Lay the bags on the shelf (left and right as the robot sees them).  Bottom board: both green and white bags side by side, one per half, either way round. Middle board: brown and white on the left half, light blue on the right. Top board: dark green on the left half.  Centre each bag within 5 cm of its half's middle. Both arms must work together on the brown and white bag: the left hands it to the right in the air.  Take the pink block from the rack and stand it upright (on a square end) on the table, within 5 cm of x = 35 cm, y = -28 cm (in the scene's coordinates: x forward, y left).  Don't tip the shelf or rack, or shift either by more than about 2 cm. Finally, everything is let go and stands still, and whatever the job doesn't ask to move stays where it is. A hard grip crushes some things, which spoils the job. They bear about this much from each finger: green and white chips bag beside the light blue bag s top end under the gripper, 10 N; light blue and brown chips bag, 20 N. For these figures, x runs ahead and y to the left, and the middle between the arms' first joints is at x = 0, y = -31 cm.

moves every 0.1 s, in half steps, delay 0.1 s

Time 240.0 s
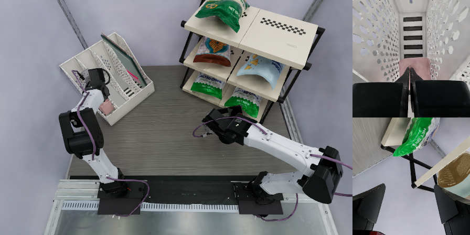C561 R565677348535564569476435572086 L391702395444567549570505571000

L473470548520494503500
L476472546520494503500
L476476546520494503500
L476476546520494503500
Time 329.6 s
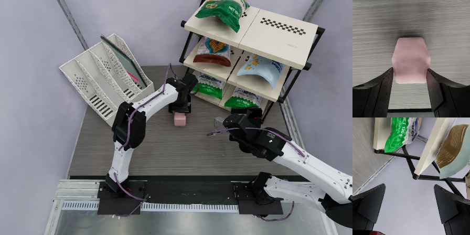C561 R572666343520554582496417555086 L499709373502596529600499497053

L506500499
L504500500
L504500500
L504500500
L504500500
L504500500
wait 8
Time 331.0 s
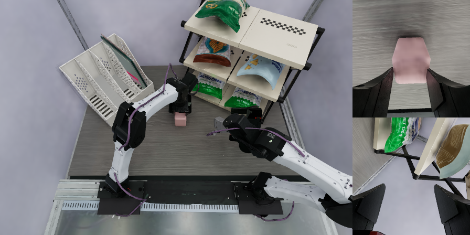C561 R572666343520554582496417555086 L500709373503596529600498497053

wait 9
L499498507500500500534
L501494515500500500534
L500494518500500500532
L500488518
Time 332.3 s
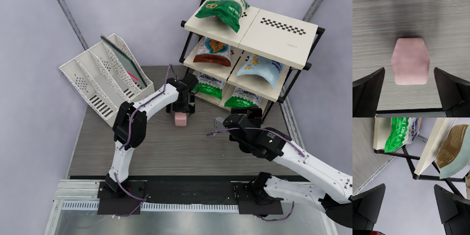C561 R572666343520554582496417555086 L501710374504596529600497497086

L496484509
L494480505
L492466497
L489452492
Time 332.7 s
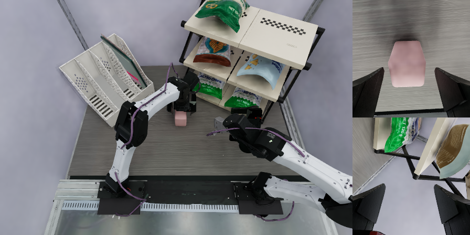C561 R572666343520554582496417555086 L502709374504596529600497496086

L488436481504500503500
L488424472507500501500
L485416458518500500500
L485400449532500497500
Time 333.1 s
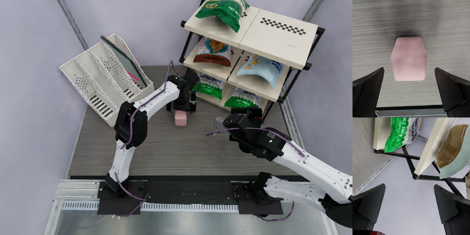C561 R572666343520554582496417555086 L501705372503596528600498496086

L483394437542498494500
L486394442550496492500
L487406457550492492500
L486420469548490493500
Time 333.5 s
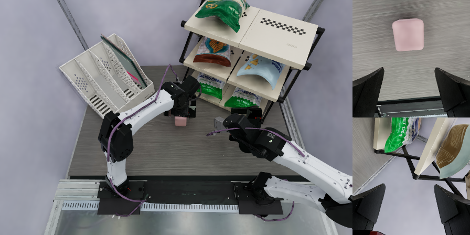C561 R572666343520554582496417555086 L500694361507591541600497491086

L488444490536488495500
L487464505526488498500
L488476515517488498500
L485484514513488500500
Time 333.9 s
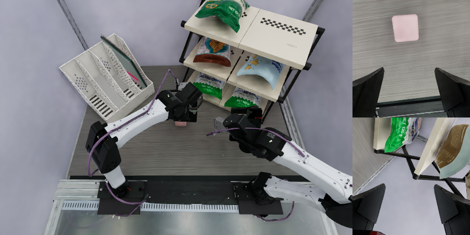C561 R572666343520554582496417555086 L501687356509585552599496490086

L485484510511490499500
L485486510511490499500
L485486510509492500500
L485486510509492500500
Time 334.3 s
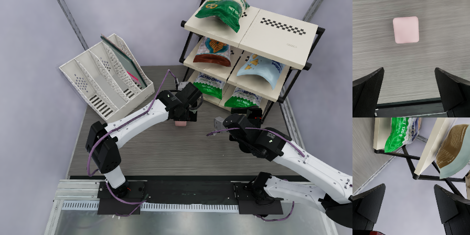C561 R572666343520554582496417555086 L501687357508584553600496491086

L486484507509492500500
L486484507509492500500
L486484507509492500500
L486484507509492500500
L484484508509492500500
L486484507509494500500
L491486505506496499500
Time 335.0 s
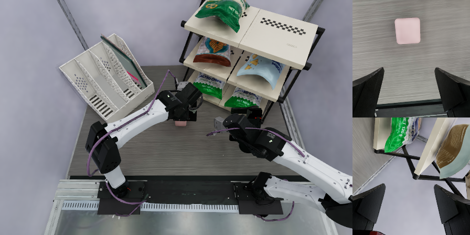C561 R572666343520554582496417555086 L500687357507584554600496493086

L494488505506496499500
L496490505505496497500
L495490503505496497500
L495490503
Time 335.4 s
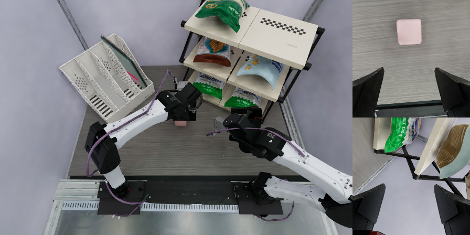C561 R572666343520554582496417555086 L500686357507583555600497493086

L495490503
L495488503
L495488503
L495488503
L495488503
L495488503
L496490502
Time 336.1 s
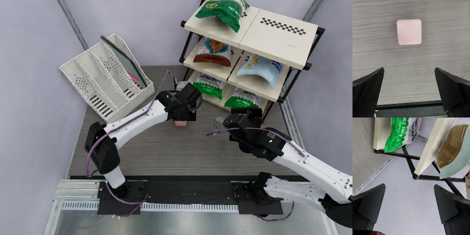C561 R572666343520554582496417555086 L499686357507583556600496494086

L496492502
hold
hold
hold
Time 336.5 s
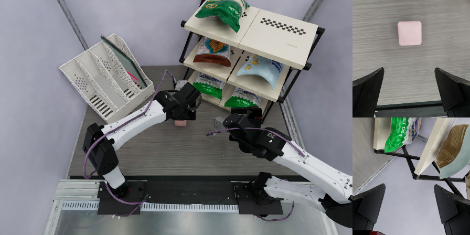C561 R572666343520554582496417555086 L499685357507582557600495494086

hold
hold
hold
hold
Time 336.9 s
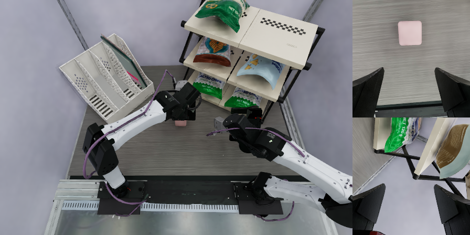C561 R572666343520554582496417555086 L499685357507582557600495494086

hold
hold
hold
hold
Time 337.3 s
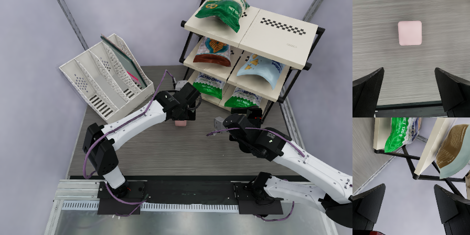C561 R572666343520554582496417555086 L499685357507582557600495495086

hold
hold
hold
hold
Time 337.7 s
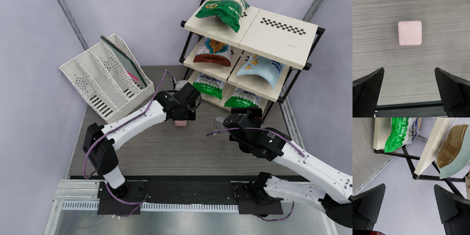C561 R572666343520554582496417555086 L499685357507582557600495495086

done
